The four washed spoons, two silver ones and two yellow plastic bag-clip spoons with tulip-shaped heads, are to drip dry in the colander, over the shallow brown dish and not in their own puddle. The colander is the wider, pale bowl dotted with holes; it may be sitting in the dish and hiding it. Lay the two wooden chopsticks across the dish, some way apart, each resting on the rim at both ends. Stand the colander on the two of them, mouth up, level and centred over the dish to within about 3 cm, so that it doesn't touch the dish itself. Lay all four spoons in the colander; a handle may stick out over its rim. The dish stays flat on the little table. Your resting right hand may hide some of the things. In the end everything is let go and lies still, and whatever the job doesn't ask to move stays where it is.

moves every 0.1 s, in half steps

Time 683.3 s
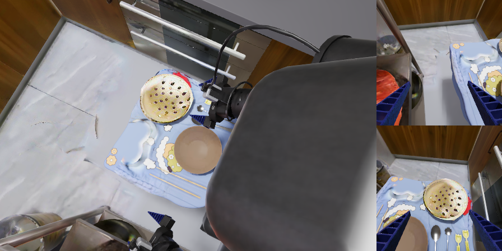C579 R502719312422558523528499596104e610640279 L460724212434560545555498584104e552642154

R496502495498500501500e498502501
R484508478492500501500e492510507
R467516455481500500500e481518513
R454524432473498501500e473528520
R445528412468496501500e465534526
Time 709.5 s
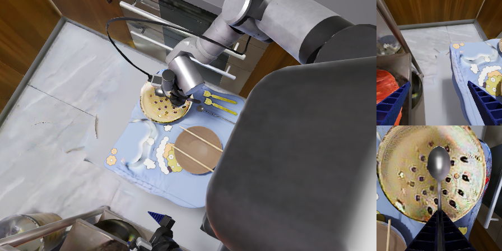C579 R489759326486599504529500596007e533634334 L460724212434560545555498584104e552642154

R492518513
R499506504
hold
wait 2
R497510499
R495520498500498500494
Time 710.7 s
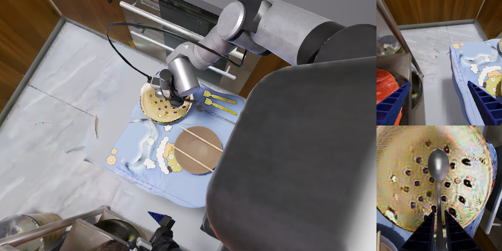C579 R488764327487599504528500596020e531638329 L460724212434560545555498584104e552642154

R500492500
R503468509
R506446521
R508460533496518512508
R510484539488538526508
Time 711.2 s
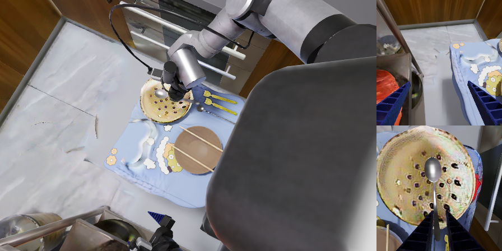C579 R488757331480598503537505593025e536633336 L460724212434560545555498584104e552642154

R525500553487546530512
R525504557487546530508
R521508548488538526510
R518508544491534522507
R512518532496520512500
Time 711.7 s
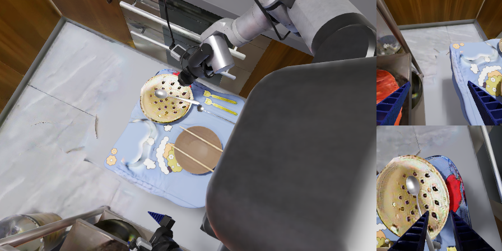C579 R493758342459591504563525573040e552634340 L460724212434560545555498584104e552642154

R513528525499506503500
R502518510
R502504510
hold
hold
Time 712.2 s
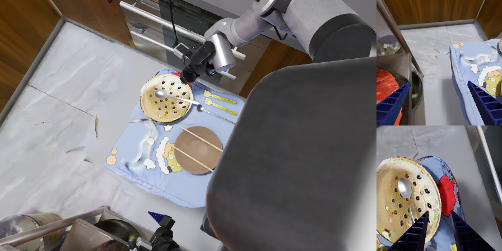C579 R494761345458591504564526573040e549636338 L460724212434560545555498584104e552642154

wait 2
R494518500
R487534500
R484534504
R488526513506496498500
R493518511504496499484
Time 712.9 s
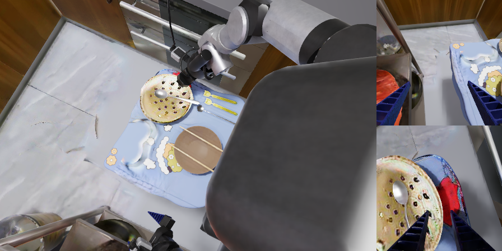C579 R490768344458591504564527572037e537639331 L460724212434560545555498584104e552642154

R498510505502496499484
R502504506502498499467
R503502503502500499475
R503496501500500500478
R503490501499502498478
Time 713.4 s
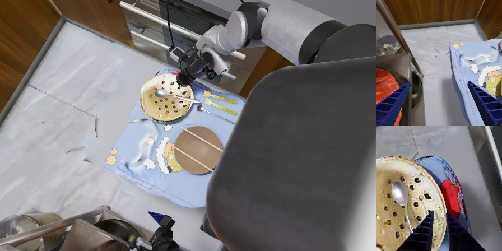C579 R490768344458591504563526573022e539639331 L460724212434560545555498584104e552642154

R503464501499500498479
R503440501500500500480
R513426476498500501483
R518424444496496501485e591462546
R532450412497486503488e572478523
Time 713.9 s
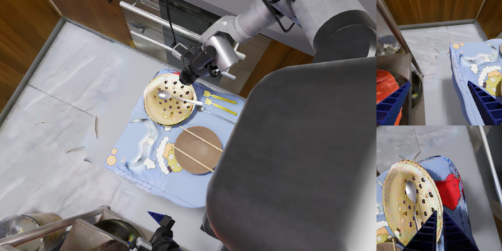C579 R494753339458591503560525576012e555631343 L460724212434560545555498584104e552642154

R545480390498476501489
R560496378497478499490
R558496385497478499490
R563496386497478499490
R557496388498478501490
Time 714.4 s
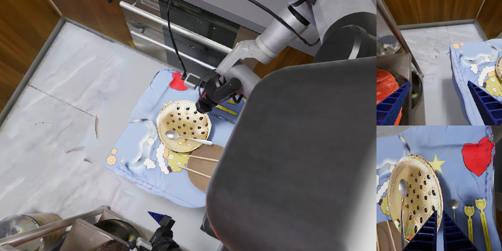C579 R507751312458591495543524587012e568634341 L460724212434560545555498584104e552642154

R548500404497482499490
R542504417497484497490
R530516449497490499490
R526530461495496498490
R518524481
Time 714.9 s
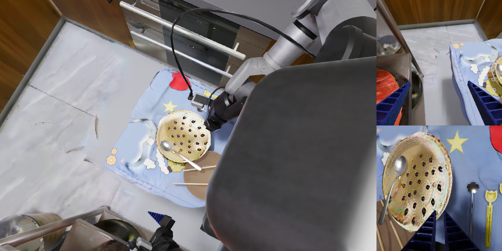C579 R512753299458590490535526590014e572638337 L460724212434560545555498584104e552642154

R514510491
R512504493
R511504494
R511504494
R510504492
R510504492
R510504492
R507504495497502499490
R506504498498504501490
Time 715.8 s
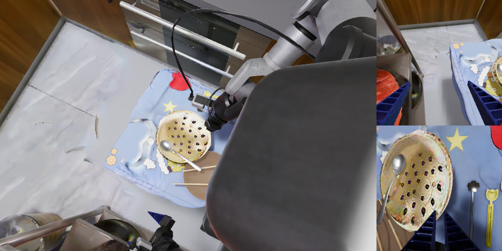C579 R513754299458590490536526590015e572638336 L460724212434560545555498584104e552642154

R498504505494512502490
R489502510491518505490
R483502517489520506490
R485502518489520506490
R484502521491520505490
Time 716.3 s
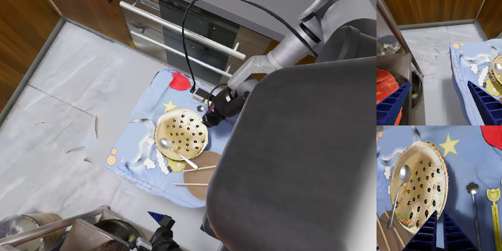C579 R510754301453588489548536580011e576639334 L460724212434560545555498584104e552642154

R483502519492520507489
R482502519492522507491
R483502519491520505492
R490502512495512504494
R491502512495510504494
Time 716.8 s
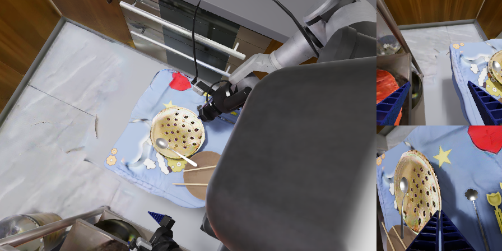C579 R506755305447584491557544570006e579641332 L460724212434560545555498584104e552642154

R491502510494512502500
R490500512494512502500
R493500509497508503500
R495500508497508503500
R493500509495510504500
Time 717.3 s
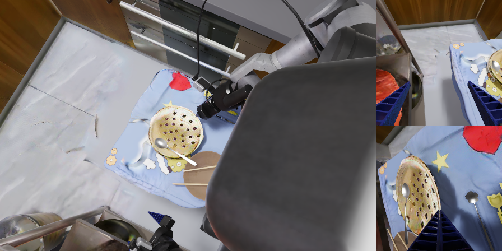C579 R504755307444582492561548563003e580642330 L460724212434560545555498584104e552642154

R494500506496508501498
R496502506
R495502504498504501499
R497500503
hold
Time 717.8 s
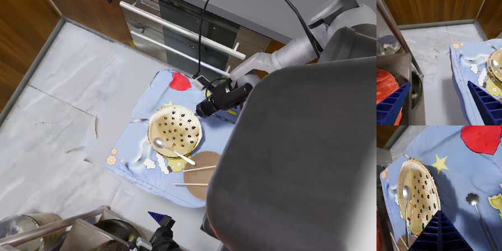C579 R503755308443582492563550560002e580642329 L460724212434560545555498584104e552642154

hold
hold
R501508504
R504516505
R505522507
R503522508
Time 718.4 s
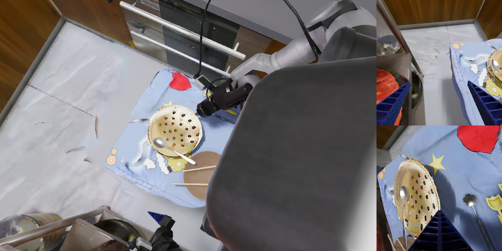C579 R504758309443582492564550559002e579644328 L460724212434560545555498584104e552642154

R505520507
R506520506
R504514505
R504512505
R503512503
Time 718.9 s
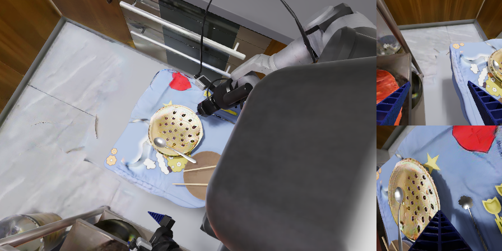C579 R505762310443582492564550559000e578645326 L460724212434560545555498584104e552642154

R503512503
R503510503
R503510503
R503512503
R503512503
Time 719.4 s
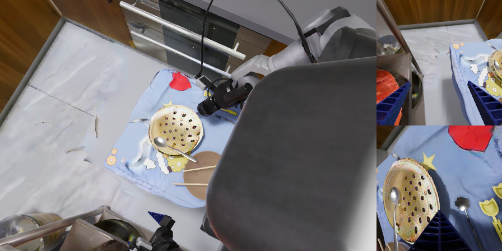C579 R505764311443582492564550559000e577647325 L460724212434560545555498584104e552642154

R502506499502500499534
R502502499502500499534
R499500498500500500525
R500500500500498500506
hold
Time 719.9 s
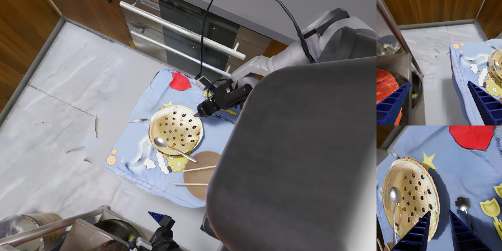C579 R505764311443582492563550559034e577647325 L460724212434560545555498584104e552642154

hold
R503502503
hold
hold
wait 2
R499502496491502499500
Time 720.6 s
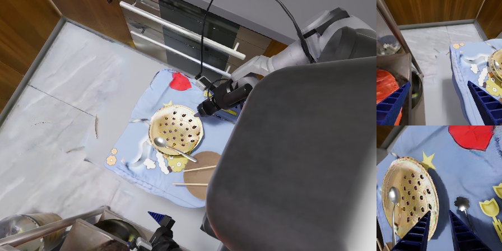C579 R505765310443582491564551558034e576647325 L460724212434560545555498584104e552642154

R498502494482502498500
R496504495478502497500
R497506492473502497500
R497506492475502496500
R497508497480502497500
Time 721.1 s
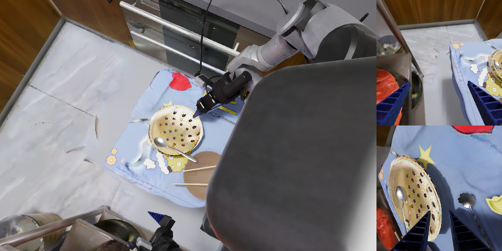C579 R504765308444579475567561543034e565646330 L460724212434560545555498584104e552642154

R492512490487500498500
R491516493
R491514493
R491514493
R494508496
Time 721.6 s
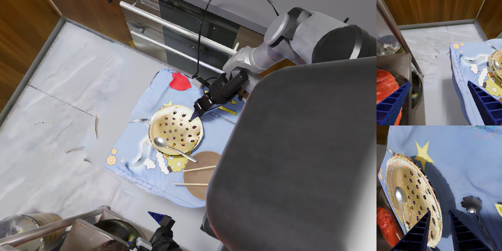C579 R502768307445579472567562541034e559648326 L460724212434560545555498584104e552642154

R497502497
R499500498500500500467
R499500496500500500467
R499500496500500500480
R499502498500500500484
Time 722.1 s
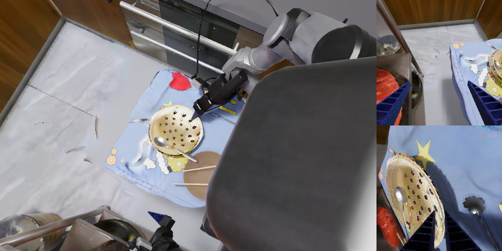C579 R502768307445578472567562541017e559649326 L460724212434560545555498584104e552642154

R502502499502500499484
R502502499502500499485
R502500499
R502496499
R502488499
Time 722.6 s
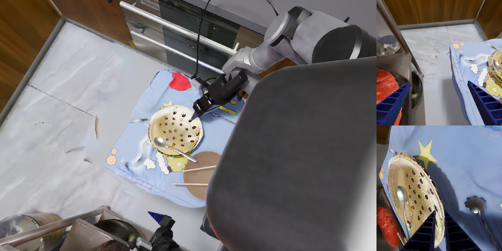C579 R502767306445578472567562542016e560648327 L460724212434560545555498584104e552642154

R503482501
R503476501
R503472501500500500487
R502482499500500500487
R502496499500500500489
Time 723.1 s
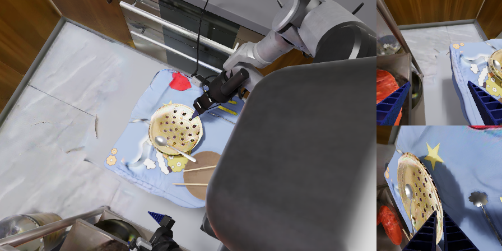C579 R502762307444578472566562542012e563644332 L460724212434560545555498584104e552642154

R502502499499500498489
R502502499499500498489
hold
hold
hold
R504500499499502503490
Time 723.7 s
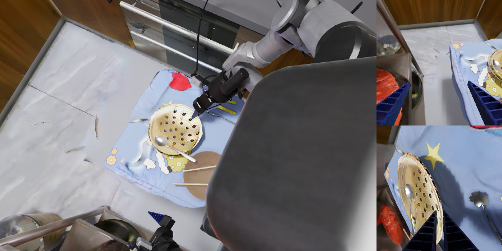C579 R502762306444578472567562541012e563644332 L460724212434560545555498584104e552642154

R504496499498502505490
R501492497493504511490
R497488497493506515490
R499488498493508515490
R499486498490508514491
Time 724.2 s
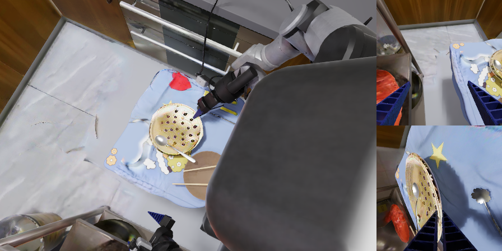C579 R503760306436571470561571535009e568646329 L460724212434560545555498584104e552642154

R497486497490506514492
R494486496493504515492
R495490498495504510492
R496494499496504506492
R493494498
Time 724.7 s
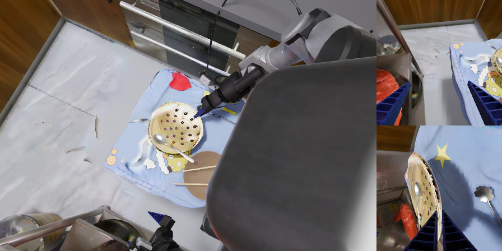C579 R503758306430564469556577530009e569648325 L460724212434560545555498584104e552642154

R495496498
R495496498
R492494496
R492494496
R492496496
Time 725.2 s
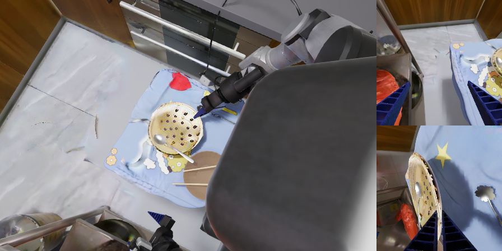C579 R503758305429564469556577530009e569649325 L460724212434560545555498584104e552642154

R495496498
R495496498
R493496498
R494496500
R493494498
R492494496
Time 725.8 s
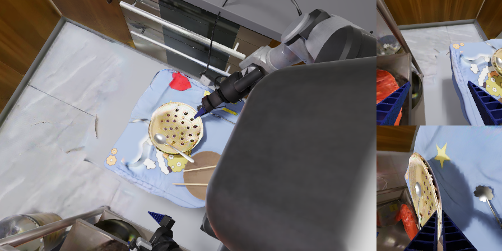C579 R503758305429564469556577530009e569649325 L460724212434560545555498584104e552642154

R492494496
R493496498
R493496498
R493496498
R492494496
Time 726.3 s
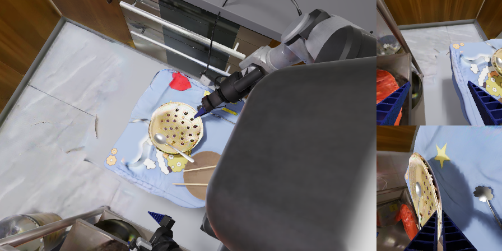C579 R503758306429564469557577530009e569649325 L460724212434560545555498584104e552642154

R492494496
R492494496
R493496498
R494496500
R494496500
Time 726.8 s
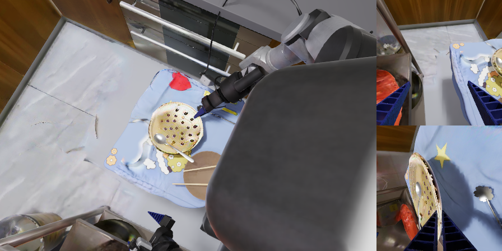C579 R503758306429564469557577530009e569649325 L460724212434560545555498584104e552642154

R492494496
R494494496
R495496498
R496496499
R494496500
